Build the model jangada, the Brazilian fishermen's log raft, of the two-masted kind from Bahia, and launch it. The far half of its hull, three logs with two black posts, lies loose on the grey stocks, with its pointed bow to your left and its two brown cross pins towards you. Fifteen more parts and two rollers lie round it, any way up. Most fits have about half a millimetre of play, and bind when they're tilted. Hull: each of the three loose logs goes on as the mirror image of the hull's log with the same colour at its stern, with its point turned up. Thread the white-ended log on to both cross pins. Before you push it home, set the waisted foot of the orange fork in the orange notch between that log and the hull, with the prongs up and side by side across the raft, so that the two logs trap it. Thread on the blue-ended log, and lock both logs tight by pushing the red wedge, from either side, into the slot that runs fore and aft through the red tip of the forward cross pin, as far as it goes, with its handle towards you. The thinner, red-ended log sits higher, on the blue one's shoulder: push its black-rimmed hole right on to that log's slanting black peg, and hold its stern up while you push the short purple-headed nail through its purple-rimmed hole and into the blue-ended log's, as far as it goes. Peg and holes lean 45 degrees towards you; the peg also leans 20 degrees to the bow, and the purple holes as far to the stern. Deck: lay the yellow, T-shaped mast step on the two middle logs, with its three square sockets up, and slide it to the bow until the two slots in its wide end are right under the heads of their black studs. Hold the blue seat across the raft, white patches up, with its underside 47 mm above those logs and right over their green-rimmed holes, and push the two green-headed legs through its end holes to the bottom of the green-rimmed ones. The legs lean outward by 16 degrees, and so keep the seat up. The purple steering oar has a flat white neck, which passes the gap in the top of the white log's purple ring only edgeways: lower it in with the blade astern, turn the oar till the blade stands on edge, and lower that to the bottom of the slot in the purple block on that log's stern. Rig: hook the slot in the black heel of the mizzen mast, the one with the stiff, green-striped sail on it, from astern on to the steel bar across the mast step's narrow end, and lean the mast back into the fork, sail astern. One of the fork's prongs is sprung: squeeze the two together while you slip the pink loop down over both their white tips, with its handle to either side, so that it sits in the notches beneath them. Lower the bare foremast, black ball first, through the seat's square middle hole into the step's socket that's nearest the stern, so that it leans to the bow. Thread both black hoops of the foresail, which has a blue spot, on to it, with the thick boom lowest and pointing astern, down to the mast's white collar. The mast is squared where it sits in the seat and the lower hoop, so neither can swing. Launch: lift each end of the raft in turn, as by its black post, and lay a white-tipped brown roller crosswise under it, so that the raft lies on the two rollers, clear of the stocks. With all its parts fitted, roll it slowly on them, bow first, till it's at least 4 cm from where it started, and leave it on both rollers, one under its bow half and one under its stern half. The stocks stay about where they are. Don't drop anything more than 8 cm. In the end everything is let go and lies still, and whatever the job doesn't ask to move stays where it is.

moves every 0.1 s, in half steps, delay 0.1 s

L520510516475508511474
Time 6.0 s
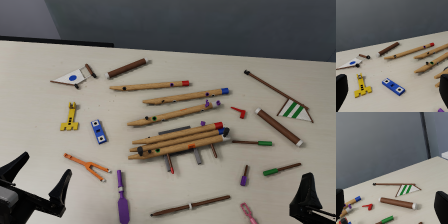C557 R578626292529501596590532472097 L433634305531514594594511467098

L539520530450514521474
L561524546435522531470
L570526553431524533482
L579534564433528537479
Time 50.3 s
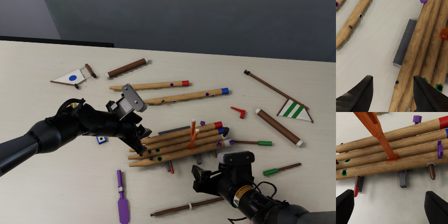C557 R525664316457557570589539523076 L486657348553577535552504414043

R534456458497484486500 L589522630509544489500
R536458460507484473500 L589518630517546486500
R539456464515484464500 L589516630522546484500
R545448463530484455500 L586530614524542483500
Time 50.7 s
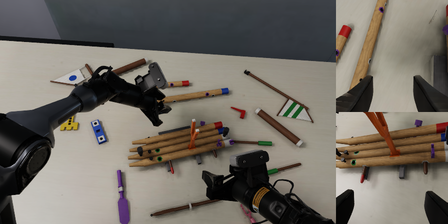C557 R529657310456560567590530532076 L499662368563572529533509406043

R549440463541484448500 L582544600524536483500
R536460474532490463500 L554534559515524486500
R520486484516496480500 L528516523505514491500
R507500491503500494500 L512496503499506494500
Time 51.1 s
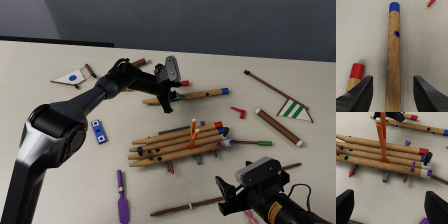C557 R536647306464554576591500543076 L510671383571565525517519403043

R503504494 L508486499499504494500
R503504494 L506486497499504494500
R501504494 L504488498
R501504494 L502492498
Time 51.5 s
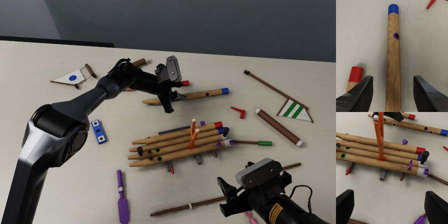C557 R537648306465555576591500542076 L511670383573564525517518403043

R502502496 L500494500
hold
hold
hold
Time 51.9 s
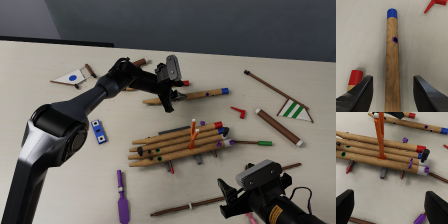C557 R537648305465555576591500542076 L511669383574563524516518403043

hold
hold
hold
L500504504500498502500
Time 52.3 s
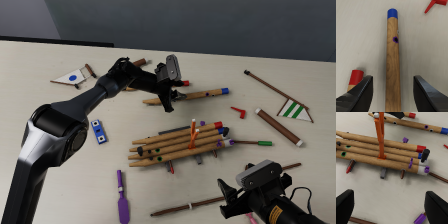C557 R537648305465555576591500542076 L511669383574563524516518403043

L501506508502496502500
L507518513
L514532515
L520540516
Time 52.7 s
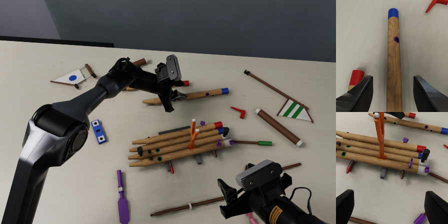C557 R537648305465555576591500542076 L512670384574563524516518403043

L523542512500496500500
L523532510
L521526508
L517518508
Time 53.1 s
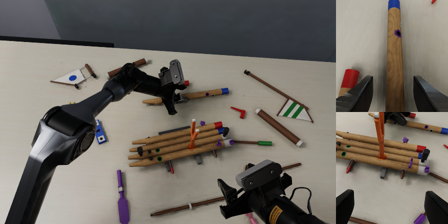C557 R537648305465555576591500542076 L514677385574563524516518403043

L515516509
L515514507
L515514507
L515512505
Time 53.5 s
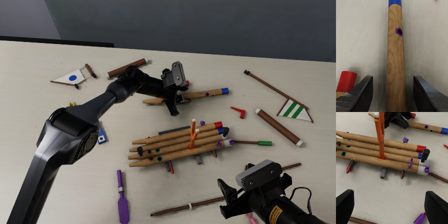C557 R537648305465555576591500542076 L515679386574563524517518403043

L512508499500500500500
L510504495
L508502495
L508500495
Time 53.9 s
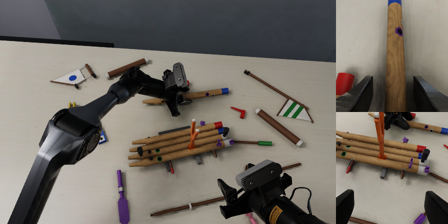C557 R537648305465555576591500542076 L516680387574563524517518403043

L508502495
L506502495
L506500495
L506502495
L504502498500500502460
L502500498500500502460
L500500500500500500472
L500500500500500500479
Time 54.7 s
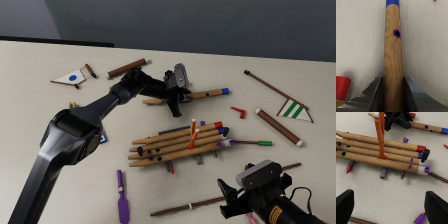C557 R537648305465555576591500542076 L517681386574563524516518403021

L498500502500500500479
L498500502500500500479
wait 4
R541494484513514493500 L498490500
R583488466524528483500 L496482498
R585486469520530484500 L494466497498498502490
R568488481511526489500 L492450497
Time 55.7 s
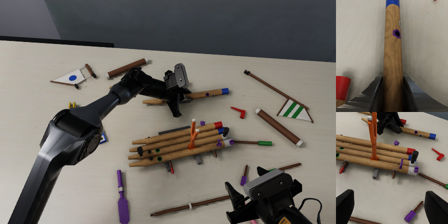C557 R545645301475547585594490533076 L517680386573564524517517403021

R541492490498516496500 L492422497504496502490
R527496493492512501500 L491406493508494501490
R519498494488508503500 L492390481510492501490
R516494496489508507500 L495382468510490503490
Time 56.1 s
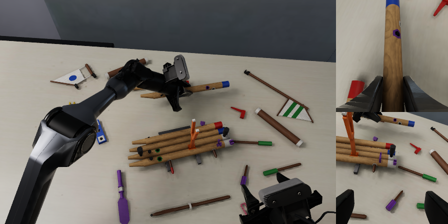C557 R551645300483550585596491525076 L516667385572564528519520404021

R516496496491508507500 L499384454511486505490
R514496495491508509500 L500386444513482505490
R514498495493508511500 L501396432513480505490
R512498497495508513500 L503404425515480505490
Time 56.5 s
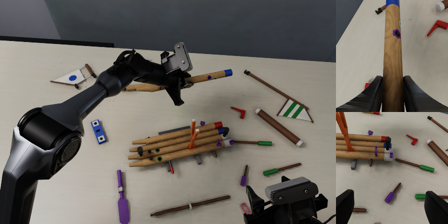C557 R553645298485554583598496520076 L515648377567564538527526407021

R508496499497504508500 L504416415516480502490
R502494502499500506500 L503424409518480498490
R500494502 L500436403519482492490
R498492504 L502444399519486488490
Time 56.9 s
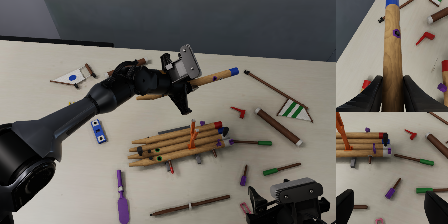C557 R554646298485555582598500518076 L516637363562562548534533412021

R498492504 L503462393517494484490
R500492504 L505476387514500480490
R500494502 L505500385510506479490
L505516385506508477490
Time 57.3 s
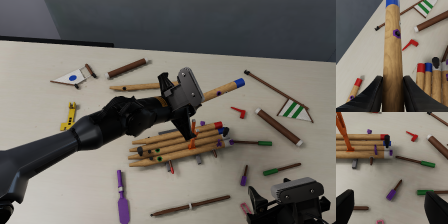C557 R554645298484555582598500519076 L516633344564555554539537416021

L505536393502510482490
L506548397501512486490
L507562407497512490490
L507572413493514495490
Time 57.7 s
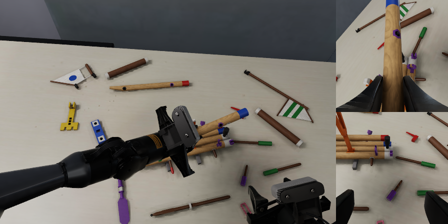C557 R554645298484555582598500519076 L516643324571551549536533413021

L506582423490514497490
L507594429486516499490
L506606443484514506490
L505612453483514508490
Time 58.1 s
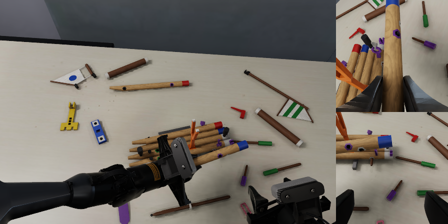C557 R554645298484555582598500519076 L516656314574554541531527409021

L505604469483510510490
L506596481485508510490
L507568509488506505490
L507544533492506501490
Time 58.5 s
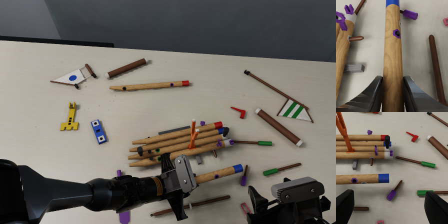C557 R554645298484555582598500519076 L516674309571563531525519405021

L509514533
L510498521501502494490
L511492507501502494490
L511492505
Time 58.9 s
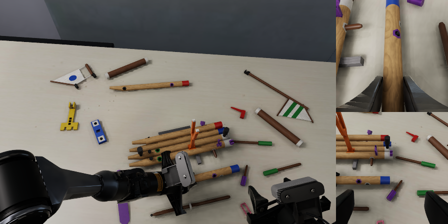C557 R554645298484555582598500519076 L516678312571565528523517404021

L509494505
L509494505
L506496503
L504496502
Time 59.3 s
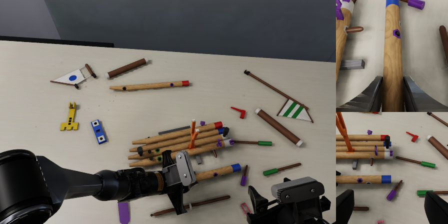C557 R554645298484555582598500519076 L517678313572564528523516404021

hold
hold
hold
L499500506
L497500512
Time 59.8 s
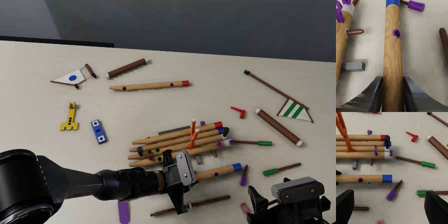C557 R554645298484555582598500519076 L517677313572563528523517404021

L498500516
L497500512
L499502506
hold
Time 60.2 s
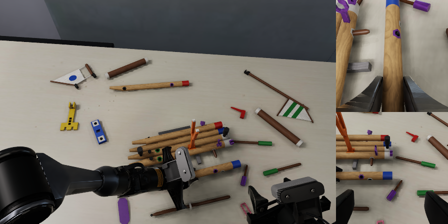C557 R554645298484555582598500519076 L517677315572563528523517404021

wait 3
L498500504
L495502511502500500490
L495502511
L499502506
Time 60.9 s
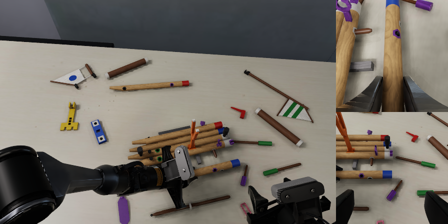C557 R554645298484555582598500519076 L516677316572563528523517404021

L499500508
L497500510
L495500513
L495500513
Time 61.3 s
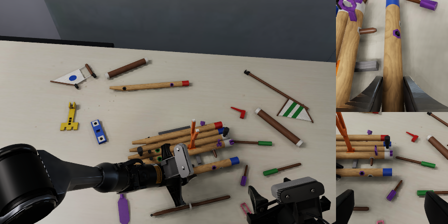C557 R554645298484555582598500519076 L516677318572563529523517404021

L495500513
L497500512
L497500514
L495500515
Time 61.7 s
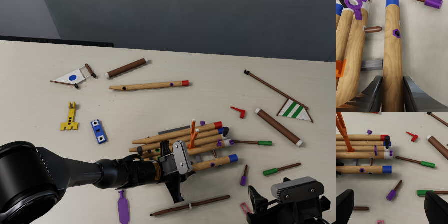C557 R554645298484555582598500519076 L516678320572563529523517404021

L495500513
L495500513
L495500515
L497500512
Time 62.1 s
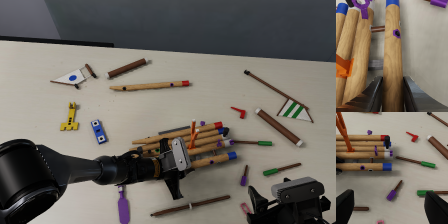C557 R554645298484555582598500519076 L515678322572563529523517404021

L499500508
hold
hold
hold
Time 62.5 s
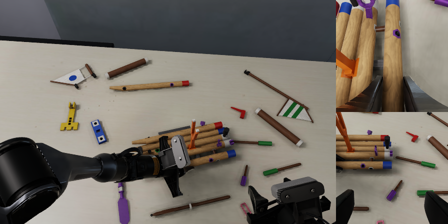C557 R554645298484555582598500519076 L515678324572563529523517404021

hold
L500500500500500500514
L500500500500500500510
L500500500500500500507
hold
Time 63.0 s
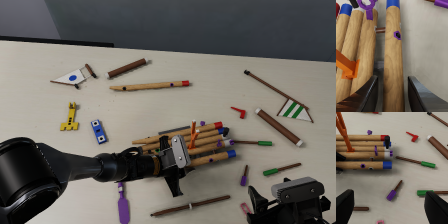C557 R554645298484555582598500519076 L515677324573562529523517404031

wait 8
L489498495500498504500
L483496492503498506500
L464480484511496507500
L449466477517496506500
R468524519487496507500 L439460476519490510500
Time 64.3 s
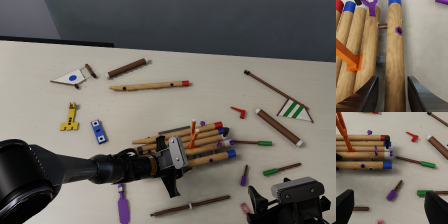C557 R554645298484555582598500519076 L510675323571563533524522405030

R434550539473490515500 L435460474519484512500
R409570553467488515500 L435468474516482515500
R401574558471490511500 L435474476512480515500
R396580561481494508500 L439476478503480514500
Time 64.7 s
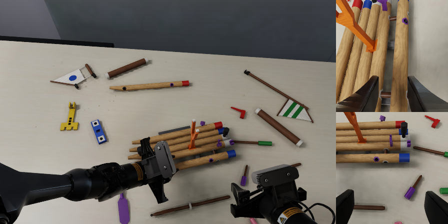C557 R544654303476566571597509524076 L502668320564563544530532410030

R392584563487500507500 L439478478499482512500
R396582563500504502500 L421468474488478503500
R400582560508504497500 L402458468479472494500
R431576551515504484500 L381446460472466479500
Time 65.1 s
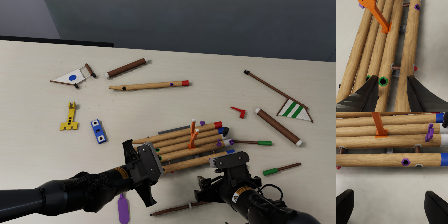C557 R526669312474573563596514524076 L491662317556565551540533414030

R462576540515502472500 L369438459471460467500
R486550523512500477500 L365436455475456454500
R499524510507500487500 L366436451481454450500
R500506504503498494500 L412462463486468465500
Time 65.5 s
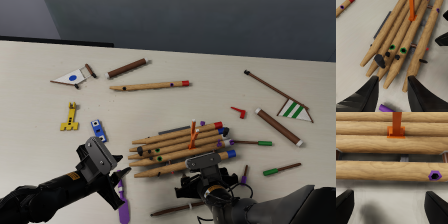C557 R519680318482571568597502523076 L469650312557560557564512424030

L459488474490486483500
L491504487
R500504498 L499508492
R500504498 L499508492
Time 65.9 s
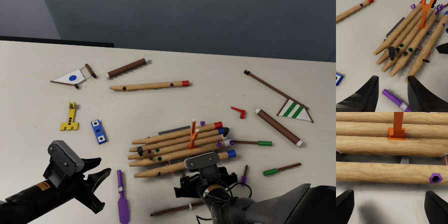C557 R519680318482571568597501524076 L461645309557555561572501431030

L499506494
L499506494
L502502496
hold
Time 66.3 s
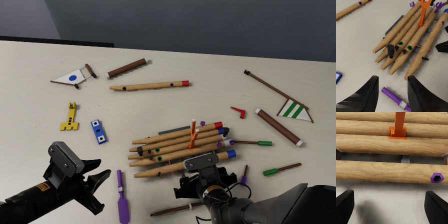C557 R519680318483571569597500525076 L461646308557555560572501431030

hold
hold
hold
R501500506
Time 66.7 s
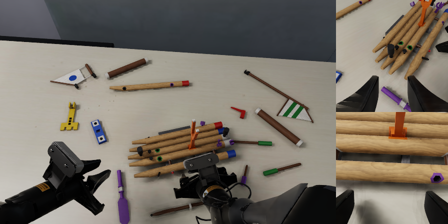C557 R519680318483571569597500525076 L460646308557556560572500431030

R499500510
R499500510
R497498514
R496498517
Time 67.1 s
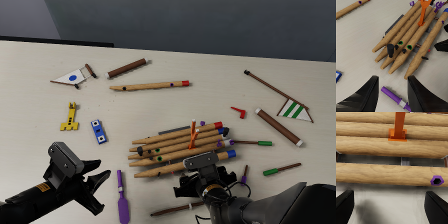C557 R518680320483570569597500524076 L461646308557556560572501431030

R497500514
R497502514
R497502514
R497502512
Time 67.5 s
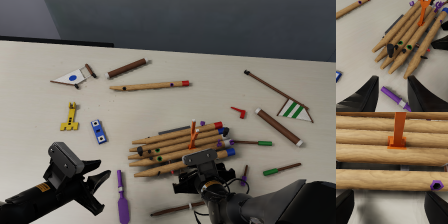C557 R518680322483570569597500524076 L461646308557556560572501431030

R497500512
R497500514498500502500
R497500512
R497502508
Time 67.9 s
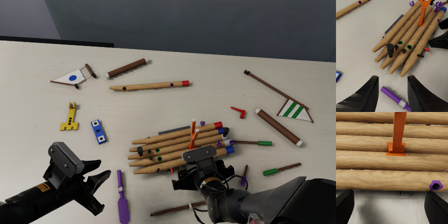C557 R518680324483570569597500524076 L461646308557556560572501431030

R498502504
R498500504
R498500504
R496500504
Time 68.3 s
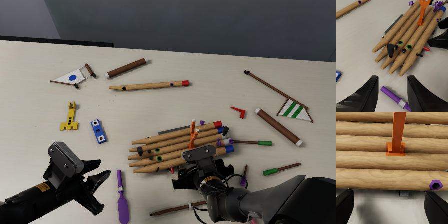C557 R518680324483570569597500524076 L461646308557556560572501431030

R496498504
R498498502
R498498502
R498498502
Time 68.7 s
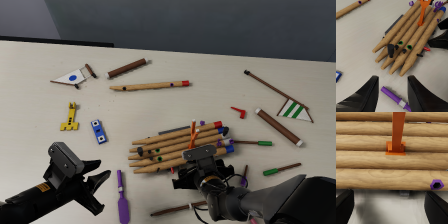C557 R518681324483571568597501524076 L461646308557556560572501431030

R498496502
R498496502
R498496502
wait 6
R502492496500500504500
R505488487501502508500
R515466468498506520500
R525450449495508531500
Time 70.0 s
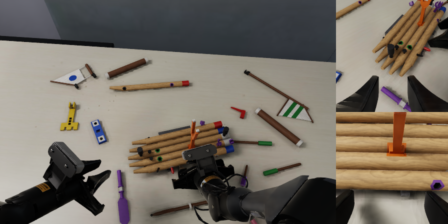C557 R517679324481570569597503524076 L461646308557556560572501431030

R540436476492518541500
R549432511486524546500
R554444535484526540484
R556456541483524530484
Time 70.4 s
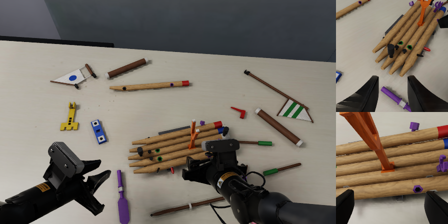C557 R522665325472564572596526514072 L461646308557556560572501431030

R566470556481526514475
R579478568478530502482
R593486585477534488482
R604494592474536481490
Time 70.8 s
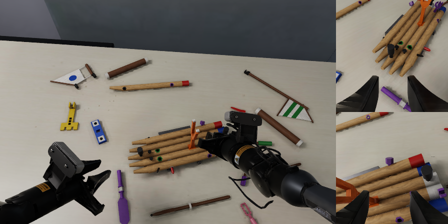C557 R532657338477565572594535499041 L461646308557556560572501431030

R606516592469536475495
R605530588467536473500
R590546571473534471500
R578556554478532466500
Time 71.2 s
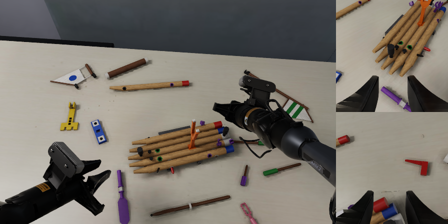C557 R549656358501575566595520476034 L461646308557556560572501431030

R563580542485528467500
R554598537489522471500
R534578517492514481500
R520546500493508489500
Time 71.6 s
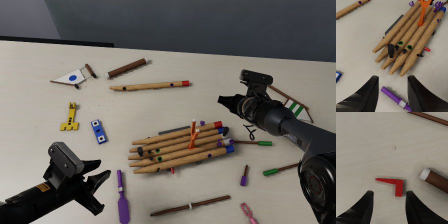C557 R557666366518577562594506466034 L461646308557556560572501431030

R511520491495506494500
R507512489496506496500
R509514487496506496500
R509514487494506497500
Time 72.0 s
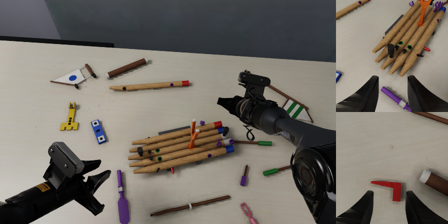C557 R557668367519576562594504466034 L461646308557556560572501431030

R509512489494504497500
R507510489
R503508494
R500504496
